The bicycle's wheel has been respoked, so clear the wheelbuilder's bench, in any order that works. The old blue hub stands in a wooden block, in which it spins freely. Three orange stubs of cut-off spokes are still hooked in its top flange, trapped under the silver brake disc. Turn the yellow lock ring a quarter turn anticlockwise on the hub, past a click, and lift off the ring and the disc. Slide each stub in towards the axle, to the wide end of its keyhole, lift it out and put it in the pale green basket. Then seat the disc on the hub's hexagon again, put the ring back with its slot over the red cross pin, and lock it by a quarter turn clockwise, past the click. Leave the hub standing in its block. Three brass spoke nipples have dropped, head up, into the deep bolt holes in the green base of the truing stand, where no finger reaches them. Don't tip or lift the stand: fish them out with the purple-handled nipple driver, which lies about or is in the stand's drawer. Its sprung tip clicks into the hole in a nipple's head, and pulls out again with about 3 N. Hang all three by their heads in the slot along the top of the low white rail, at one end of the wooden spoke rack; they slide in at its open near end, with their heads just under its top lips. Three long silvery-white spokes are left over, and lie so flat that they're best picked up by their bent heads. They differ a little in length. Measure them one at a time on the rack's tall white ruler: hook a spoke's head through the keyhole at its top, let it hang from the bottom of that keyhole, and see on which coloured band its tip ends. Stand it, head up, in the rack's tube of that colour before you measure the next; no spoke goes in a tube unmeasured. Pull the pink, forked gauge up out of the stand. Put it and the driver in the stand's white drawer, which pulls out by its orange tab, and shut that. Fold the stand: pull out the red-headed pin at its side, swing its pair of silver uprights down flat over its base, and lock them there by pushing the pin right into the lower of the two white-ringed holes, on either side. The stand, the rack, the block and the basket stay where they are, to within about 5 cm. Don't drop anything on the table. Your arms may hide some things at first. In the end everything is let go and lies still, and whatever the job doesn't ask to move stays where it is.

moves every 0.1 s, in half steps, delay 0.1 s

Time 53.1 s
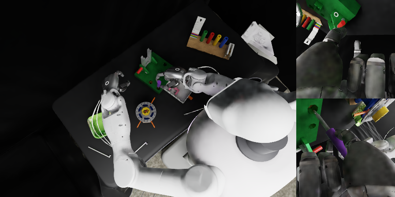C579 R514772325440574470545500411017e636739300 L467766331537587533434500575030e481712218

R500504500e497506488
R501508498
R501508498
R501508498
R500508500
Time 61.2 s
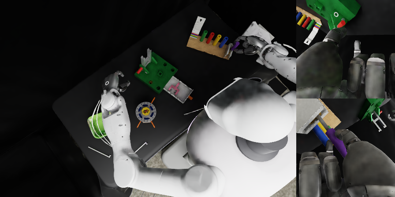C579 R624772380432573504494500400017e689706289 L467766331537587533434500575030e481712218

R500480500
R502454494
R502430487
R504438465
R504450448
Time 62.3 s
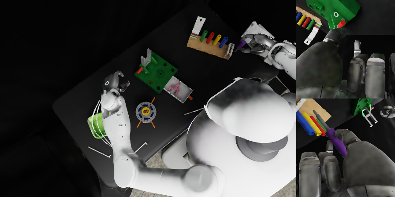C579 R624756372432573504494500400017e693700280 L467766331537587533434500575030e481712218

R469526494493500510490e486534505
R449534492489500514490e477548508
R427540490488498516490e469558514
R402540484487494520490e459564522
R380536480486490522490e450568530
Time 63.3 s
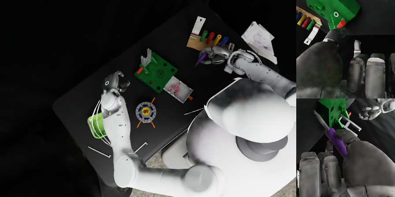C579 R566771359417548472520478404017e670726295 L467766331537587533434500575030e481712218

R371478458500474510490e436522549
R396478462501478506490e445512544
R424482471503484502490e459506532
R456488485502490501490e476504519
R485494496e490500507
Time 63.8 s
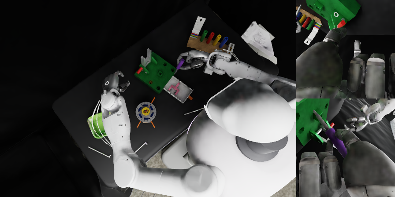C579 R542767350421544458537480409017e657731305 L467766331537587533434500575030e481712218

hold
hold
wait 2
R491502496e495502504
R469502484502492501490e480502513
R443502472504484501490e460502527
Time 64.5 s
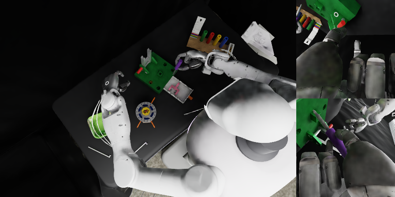C579 R539767349422544456539480410017e654731307 L467766331537587533434500575030e481712218

R422502461507478500490e444498541
R408498456512472501490e430490550
R406496455517470498490e421482556
R410500457522468494490e417470558
R421502466526468492490e415460556
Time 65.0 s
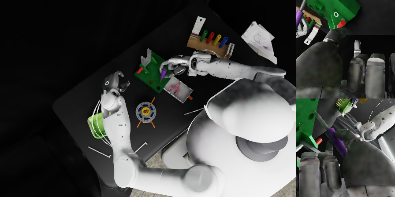C579 R517769337435551443560487421017e637728318 L467766331537587533434500575030e481712218

R436498479529470492490e422454551
R449500494530474490490e430450543
R462498507529478492490e442454534
R474498511523484492490e456462525
R486498509514492495490e475476514
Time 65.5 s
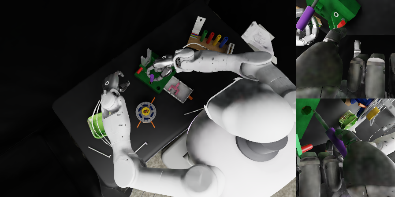C579 R503770333456570444577498436017e620717330 L467766331537587533434500575030e481712218

R494496505506498499490e491490506
hold
hold
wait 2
R500504500
R502506501
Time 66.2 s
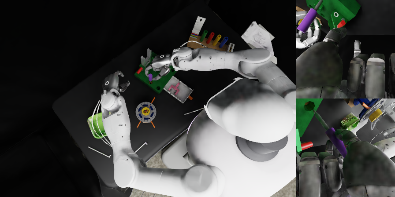C579 R502770334458573447578500438017e617714332 L467766331537587533434500575030e481712218

R500506500
R500506500
R501508498
R501508498
R500506500
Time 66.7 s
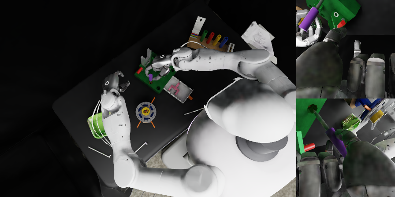C579 R502772334458573447578500438017e616715331 L467766331537587533434500575030e481712218

R500504500
R501504498
R501506498
R500508500
R500508500
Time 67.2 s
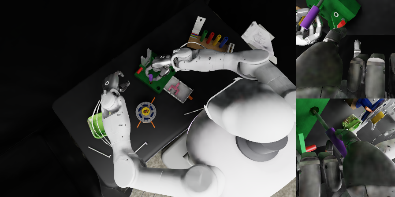C579 R503773335458573447578500438017e616715331 L467766331537587533434500575030e481712218

R500508497
R500508497
R500506500
R500506500
R501508498
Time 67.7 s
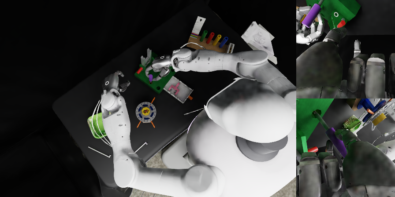C579 R503775335458573447578500438017e615716330 L467766331537587533434500575030e481712218

R501508498
R500506500
R498506499
R500506497
R501506498
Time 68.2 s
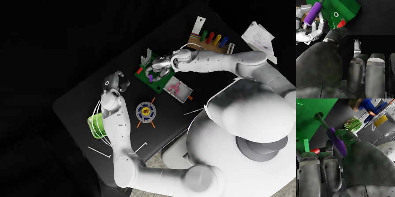C579 R503777335458573447578500438017e615716330 L467766331537587533434500575030e481712218

R500508500
R498508499
R500508497
R501506498
R500506500
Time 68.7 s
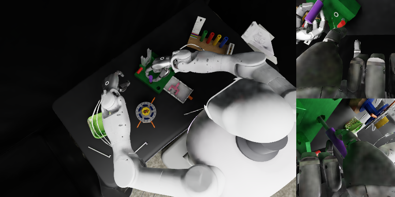C579 R503778335458573447578500438017e614717329 L467766331537587533434500575030e481712218

R500508500
R501508498
R500508497
R498506499
R501504498
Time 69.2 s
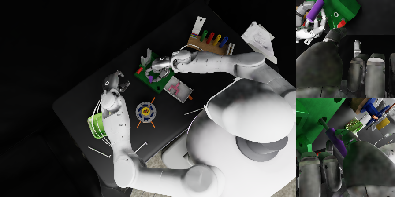C579 R502780335457573447578500438017e613717328 L467766331537587533434500575030e481712218

R500500500
hold
hold
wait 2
R501494498
R500488500
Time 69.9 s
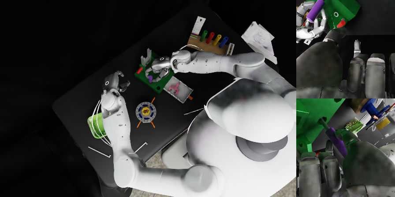C579 R502779334458573447578500438017e614717329 L467766331537587533434500575030e481712218

R500476503
R500464500
R502444501
R500428503
R514420498499512502490
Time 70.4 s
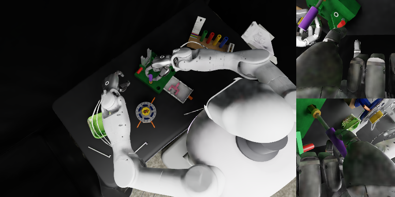C579 R502769334458573447578500438017e618714332 L467766331537587533434500575030e481712218

R531414488499524502490
R537428490500526500490
R532436491500522500490
R518466496500512500490
R505494504
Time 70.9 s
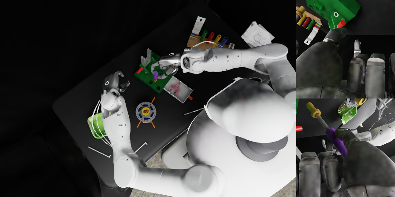C579 R509750331449573455566500425017e632710335 L467766331537587533434500575030e481712218

hold
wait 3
Re501502498
R504502501496504502490e508510493
R511506506491506506490e518520486
R519508514488510509490e526528479
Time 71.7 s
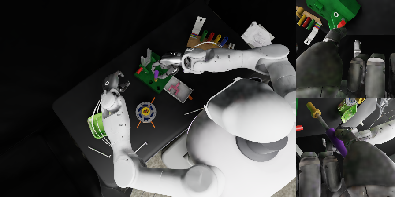C579 R510750332446571454564499423017e634711334 L467766331537587533434500575030e481712218

R526512519486514509490e534534471
R535518526484516508490e540538463
R549526534484520508490e550538457
R563532540484524508490e557534450
R577538548486526509490e562532444
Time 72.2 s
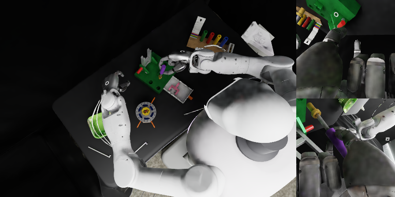C579 R521754341431558456550493413017e647721323 L467766331537587533434500575030e481712218

R593546552488528506490e567526438
R608550553490530503490e569518434
R622552551493530500490e572508434
R634552551495530496490e573498432
R645550546499528494490e570488433
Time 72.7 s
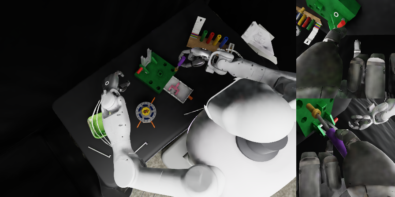C579 R552766356419552473524487404017e665724306 L467766331537587533434500575030e481712218

R648546539503526490490e568478436
R650538533505524486490e564470441
R648528526505520486490e558464446
R640520520506516485490e553460452
R628512513508512483490e546456459
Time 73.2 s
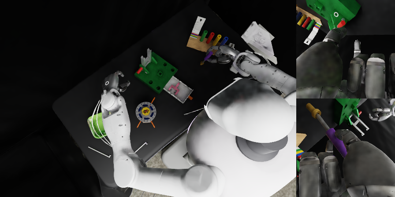C579 R588773365421561492503491400017e680718292 L467766331537587533434500575030e481712218

R614504511508510483490e541456466
R600500507508508486490e533460472
R581496506507504488490e526464479
R562494504506502489490e519470484
R544496501504502491490e514478488
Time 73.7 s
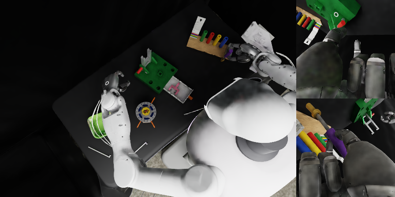C579 R615773368429571503495498400017e689708284 L467766331537587533434500575030e481712218

R526498499502502494490e508486493
R510500500e504494498
hold
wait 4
R502500504
R504502505
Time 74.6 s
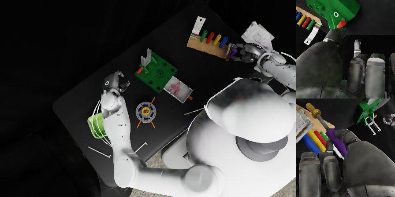C579 R619772369432573504494500400017e691705283 L467766331537587533434500575030e481712218

R504502505
R504500508
R504500511
R503500512
R503500512
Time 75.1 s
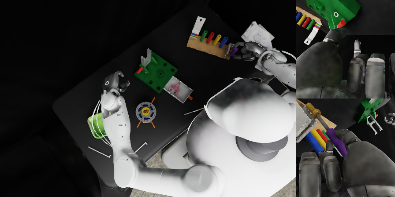C579 R621772371432573505494500400017e690705284 L467766331537587533434500575030e481712218

R505500514
R505500514
R503500512
R503500512
R505500514
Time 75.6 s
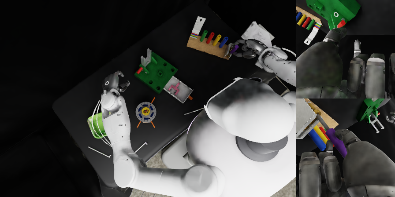C579 R622773375432573505494500400017e690706287 L467766331537587533434500575030e481712218

R505500516
R506500519
R506498519
R503498510
R500498503
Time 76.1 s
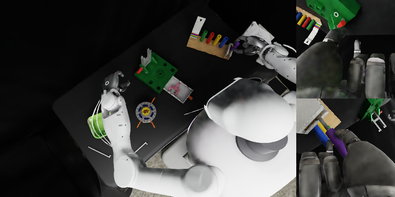C579 R624772379432573505494500400017e689706289 L467766331537587533434500575030e481712218

R500496503
R500486503
R500478500
R500460497
R501446498
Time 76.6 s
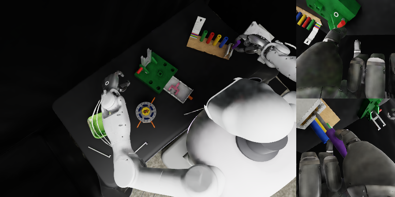C579 R624766380431573505494501400017e690705289 L467766331537587533434500575030e481712218

R501470498
R500496497
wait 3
Re500500500
R497500498499500504490e500502500
R492496497497502508490e500502500
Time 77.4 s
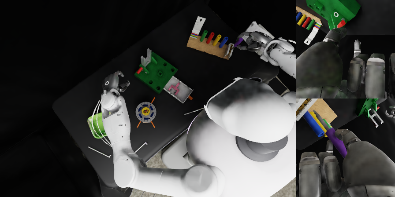C579 R624762380431573504494500400017e691702288 L467766331537587533434500575030e481712218

R488494499496502509490e497504500
R486492499496504512490e497506500
R482490497494504515490e497504500
R480490497491506518490e497506500
R475486496492506521490e497508500
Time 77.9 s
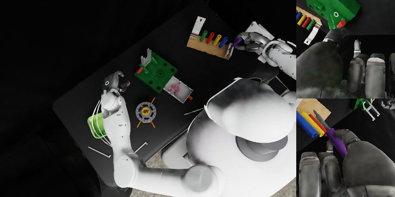C579 R620761379423564503491493401017e691703288 L467766331537587533434500575030e481712218

R474484498490506523490e496508502
R474484498488508526490e496508502
R474482498488510529490e494510501
R473478500487510530490e494510501
R472478501484510531490e494510501
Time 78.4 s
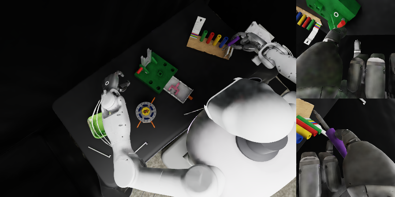C579 R612756378409541503486477404017e689706289 L467766331537587533434500575030e481712218

R473478502483512532490e493512502
R476476505482512534490e494512501
R478478506481512536490e493512502
R478478506480514537490e493512502
R480480507478516536490e492512501
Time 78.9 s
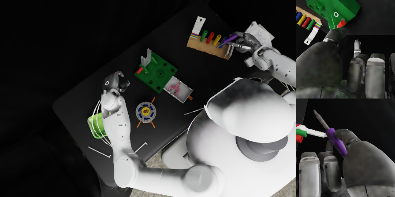C579 R606751379401513509486457411017e688708289 L467766331537587533434500575030e481712218

R482482507477516538490e492514501
R486484509476516539490e490514503
R486488512474516538490e489514504
R486492512472516537490e489514504
R489498512470516537490e489514504
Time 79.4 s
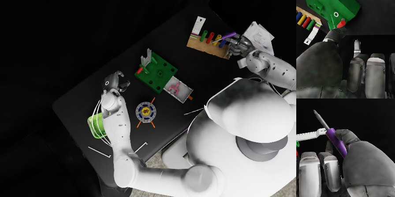C579 R601747381406479527495430428017e685712290 L467766331537587533434500575030e481712218

R490502510470516537490e489514504
R490506510467516538490e489514504
R488512509465516536490e488514506
R488518506465516534490e488514506
R488524503464516535490e486514505
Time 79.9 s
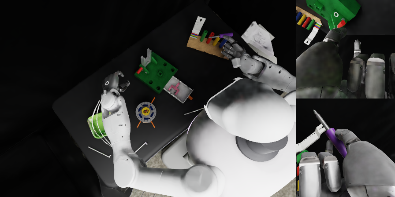C579 R598750383424461552514412455017e682716291 L467766331537587533434500575030e481712218

R484528501462516534490e485514506
R482532497462514531490e485514506
R479536492460514530490e485514506
R477538488457512530490e487514508
R472540484458510529490e487512508
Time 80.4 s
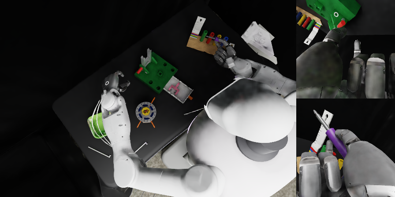C579 R593759382443464574536408484017e678719293 L467766331537587533434500575030e481712218

R467544478458510526490e484512508
R466544472458510526490e484512508
R464542468456508525490e487512508
R462540464458506523490e487510508
R458540459459506522490e486510509
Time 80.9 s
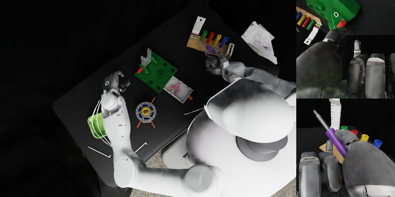C579 R584771374457487589559421517017e675722295 L467766331537587533434500575030e481712218

R456536455458504519490e484510508
R456532452458502519490e487510508
R457530448458502519490e487508508
R456526445461502516490e487508508
R456522445462500514490e487508508
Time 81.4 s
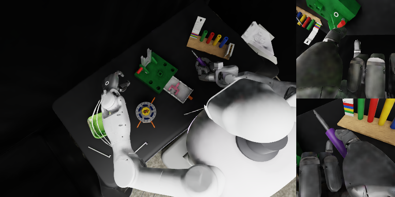C579 R573780360460516590572445542017e671725297 L467766331537587533434500575030e481712218

R456518445462500514490e487508508
R459516444463500512490e487506508
R462512444466498512490e490506507
R464508445469498512490e490506507
R465504446470498510490e490506507
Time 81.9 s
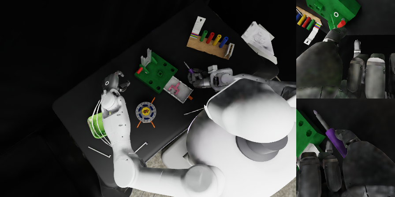C579 R562785345456542580578473557017e668727299 L467766331537587533434500575030e481712218

R468500449471496508490e491504506
R472500451474496508490e491504506
R474500455477498508490e491504506
R477496460480498507490e492504504
R481496466481498506490e493502502
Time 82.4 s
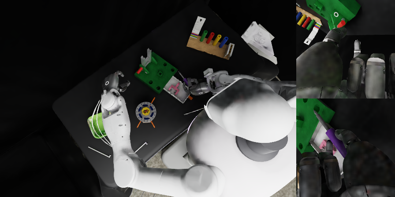C579 R553785330450557565578496563017e665728301 L467766331537587533434500575030e481712218

R483496470484496505490e494502505
R486496475488498503490e495502504
R490496480490498503490e496502502
R492498487493498502490e496502502
R495498494e497502500
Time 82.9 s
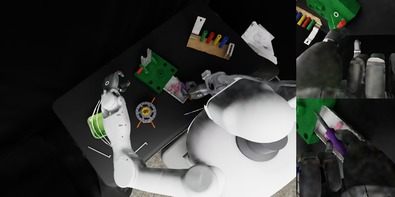C579 R550784324447563557576506564017e664728301 L467766331537587533434500575030e481712218

R497498498e499500502
hold
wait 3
R500502500
R500506500
R500512500
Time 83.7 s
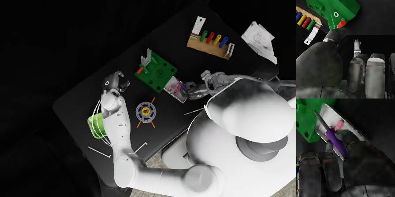C579 R550784324447563556576507564017e663728301 L467766331537587533434500575030e481712218

R500516500
R497518500
R497520500
R499522502
R500522500
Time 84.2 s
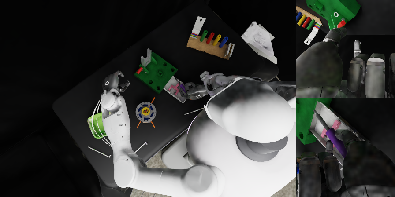C579 R550789324447563557576507564017e662730301 L467766331537587533434500575030e481712218

R498518499
R498516499
R498510499
hold
R500500500500500500514
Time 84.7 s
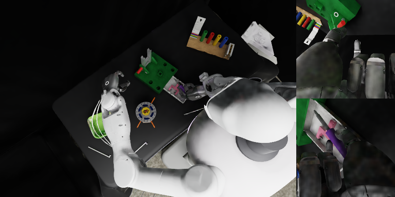C579 R549793324447563556576507564017e661731300 L467766331537587533434500575030e481712218

R500500500500500500513
R500500500500500500510
hold
hold
hold
